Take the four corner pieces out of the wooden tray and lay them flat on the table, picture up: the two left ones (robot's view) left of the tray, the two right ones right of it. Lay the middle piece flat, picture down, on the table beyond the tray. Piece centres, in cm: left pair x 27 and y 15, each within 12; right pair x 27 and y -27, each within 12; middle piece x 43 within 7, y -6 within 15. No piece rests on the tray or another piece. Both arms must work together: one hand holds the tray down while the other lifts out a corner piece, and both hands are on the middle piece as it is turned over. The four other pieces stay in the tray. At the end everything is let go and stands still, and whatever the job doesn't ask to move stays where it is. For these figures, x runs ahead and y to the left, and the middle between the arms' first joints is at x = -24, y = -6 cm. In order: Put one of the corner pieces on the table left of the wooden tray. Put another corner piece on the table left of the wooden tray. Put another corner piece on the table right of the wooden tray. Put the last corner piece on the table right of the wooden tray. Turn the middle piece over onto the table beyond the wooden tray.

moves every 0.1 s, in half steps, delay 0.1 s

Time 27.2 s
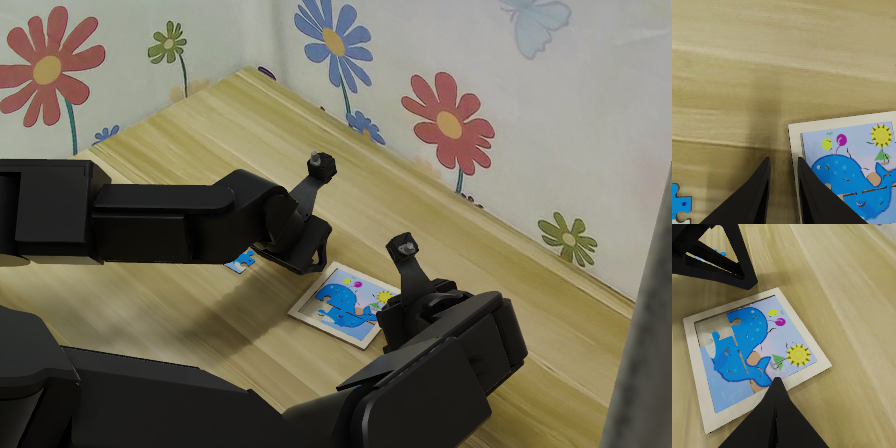C542 R519751484457558569585500553000e515691389 L499749502537586535578491438021e409706488

R488554466486500500500 L538486501501498493500
R488554466486500500500 L531486500
R487554465484500502500 L527486501
R487554465486500503500 L525484503
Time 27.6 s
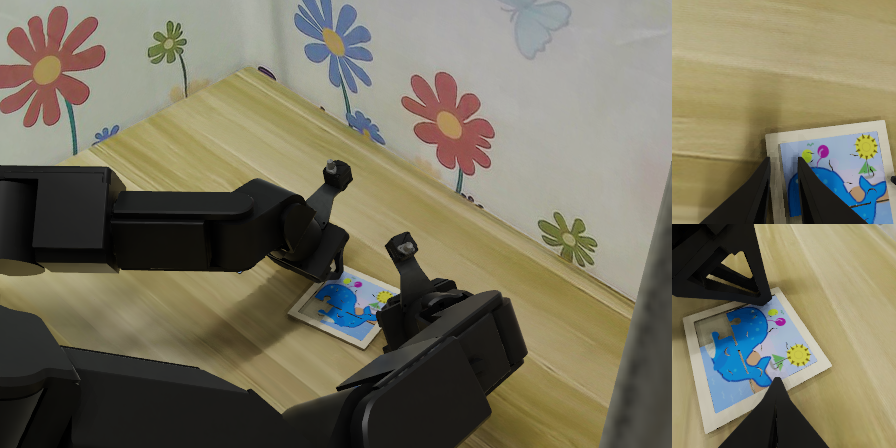C542 R519751484457558569584499554000e515691389 L504751500538586535578490439021e413706485

R488554466487500502500 L524482504500498494500
R488556466487500502500 L523486503500498494500
R488556466487500502500 L523490500
R488556466484500502500 L518490498500500494500
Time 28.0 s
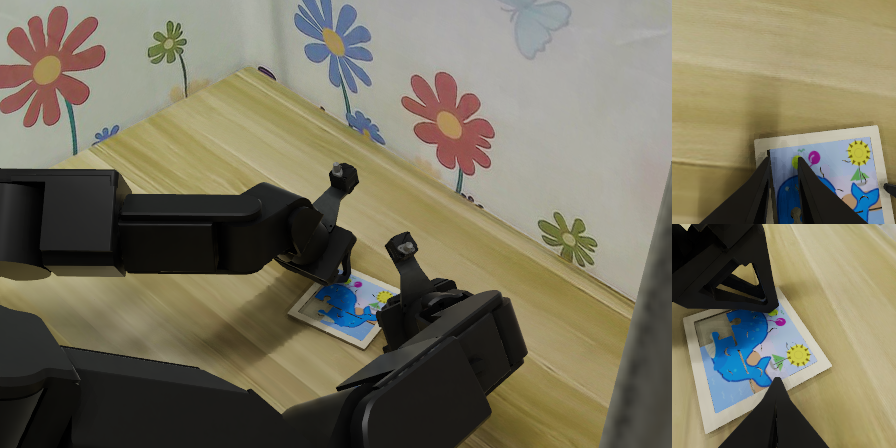C542 R519751484457558569584499554000e515691389 L506752500539585535579489439021e415706483

R487556465484500502500 L514486503
R488554466486500500500 L513482501
R488554466486500500500 L511484500
R488554466486500500500 L513482501
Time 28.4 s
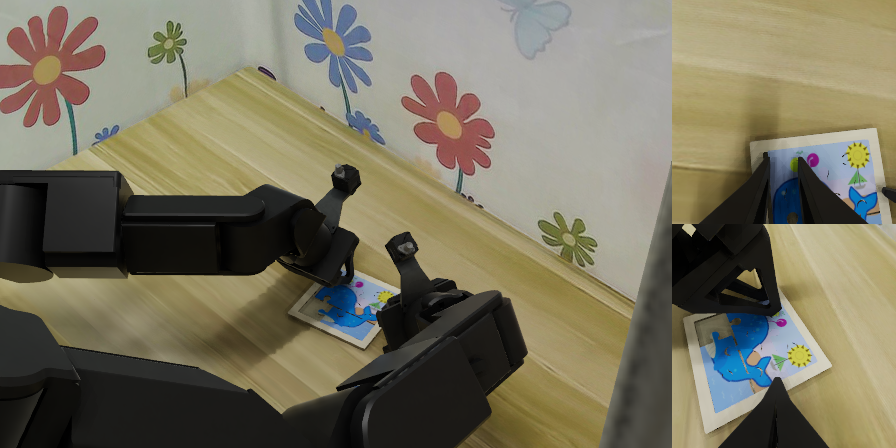C542 R519751484457558569584499554000e515691390 L507752500539585535579488440021e415706483

R488554466486500503500 L513484501
R487554465486500503500 L511484500
R488556466487500502500 L508488497
R488554466486500500500 L508488497
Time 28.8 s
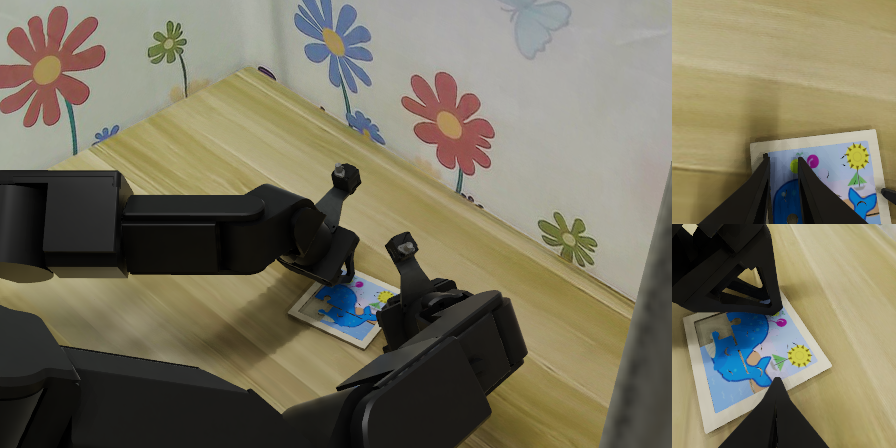C542 R519751484457558569584499554000e515691390 L507752500540585535579488440021e415706483

R488554466484500502500 L507490499
R488554466486500503500 L506492500
R488554466487500502500 L506492500
R488554466486500500500 L506492500
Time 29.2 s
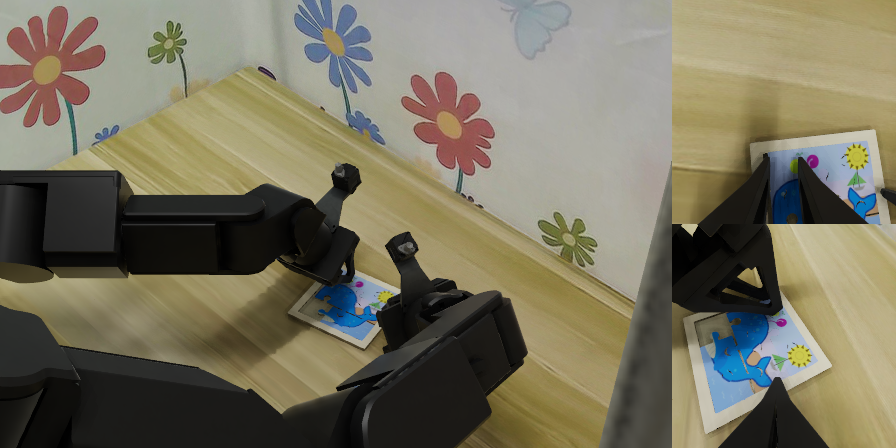C542 R519751484457558569585499553000e515691390 L507752500540585535579488440021e415706483

R488554466486500500500 L506494500
R488554466486500500500 L504494501
R487554465486500503500 L504494499
R487554465486500503500 L503496500
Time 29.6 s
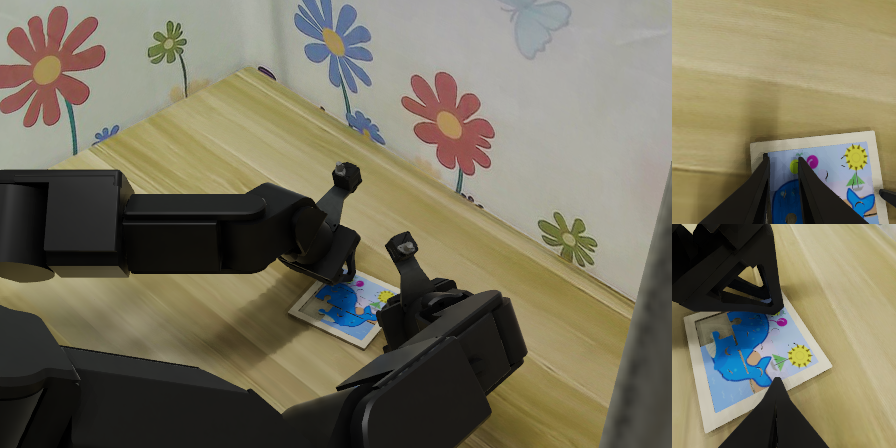C542 R519751484457558569584499553000e515691390 L507751501540585535579488440022e416706483

R488554466487500502500
R488554466487500502500
R488554466484500502500
R487556465484500502500
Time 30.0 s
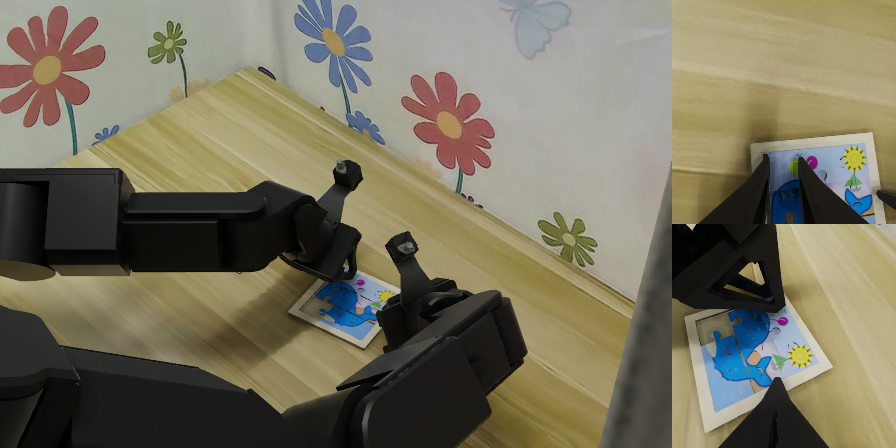C542 R519751484457558569585499553000e515691390 L508751501540585535579488440022e416705483

R488554466487500502500
R488554466487500502500 L500502497506502508500
R487556465484500502500 L499504496511504517500
R487556465486500503500 L501504496516506521500
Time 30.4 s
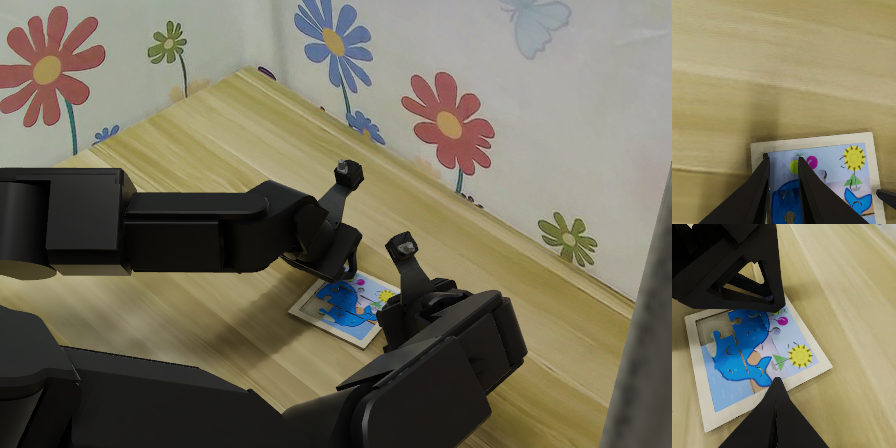C542 R519751484457558569585499553000e515691390 L508750501538585537579491439022e417704483

R488554466487500502500 L500510494516508521500
R488554466486500500500 L496516493516506521500
R487554465486500500500 L493520490519504521500
R487554465486500503500 L493520490514502517500
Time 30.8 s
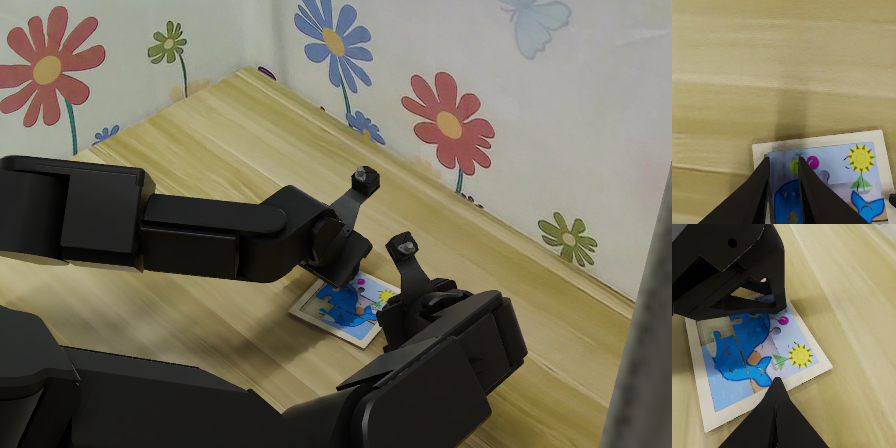C542 R519751484457558569585499553000e515691390 L508750501528585545577508437022e423700483

R487554465486500503500 L493520490509502514500
R488554466486500503500 L493518493504500510500
R488554466487500502500 L493518490501500507500
R488554466487500502500 L494516492
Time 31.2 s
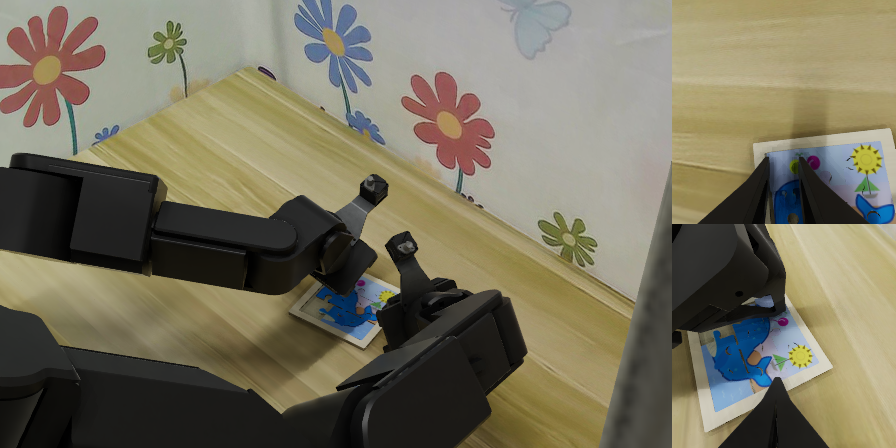C542 R519751484457558569585499553000e515691390 L508751501523583550576516437022e426698482

R487554465487500502500 L493516490
R487554465486500503500 L493514490
R487554465486500503500 L493514490
R488554466487500502500 L493516493
R488554466487500502500 L493516493
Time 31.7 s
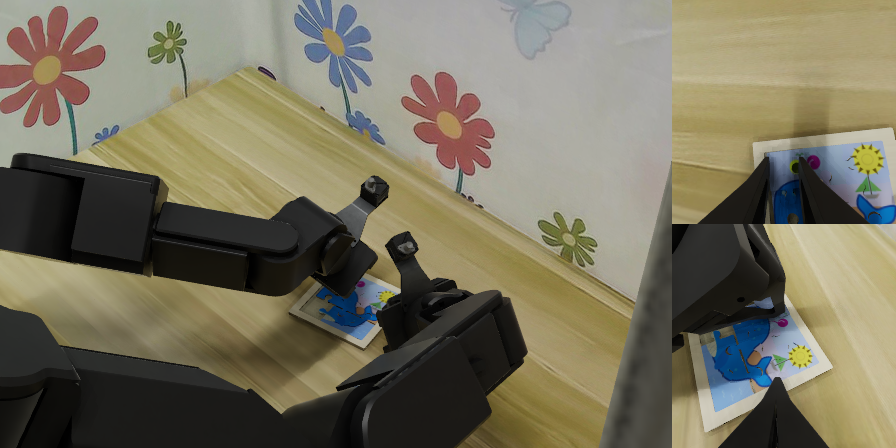C542 R519751484457558569585499553000e515691390 L508751500523583550576517437022e426698481

R487554465486500503500 L496510493
R487554465486500503500 L496512493
R488554466486500503500 L496514493
R488554466486500503500 L494512492500502503490
R488554466486500500500 L494512492500502503490
R488554466486500500500 L494514492500502503493
R487554465486500500500 L494514492
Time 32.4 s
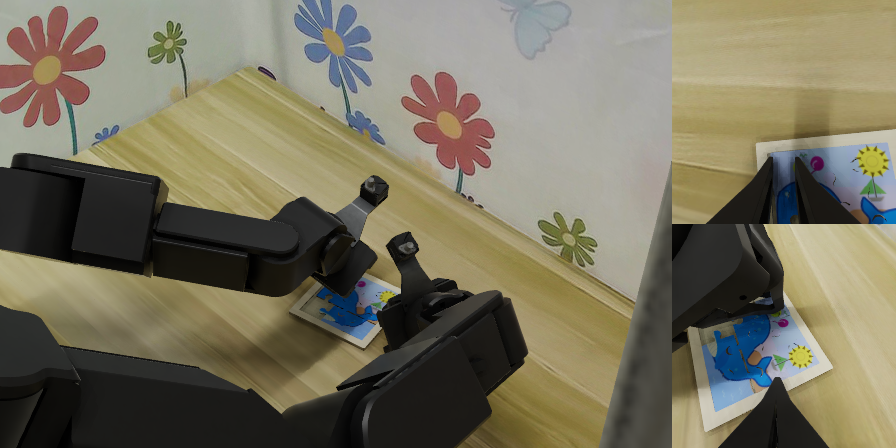C542 R519751484457558569585499553000e515691390 L508751501522583551576518438017e426698481

R486554466486500503500 L493514490
R486554466486500503500 L493514490
R487554465487500502500 L494514492500502503506
R487554465489500503500 L494514492
R487554465486500503500 L493514490
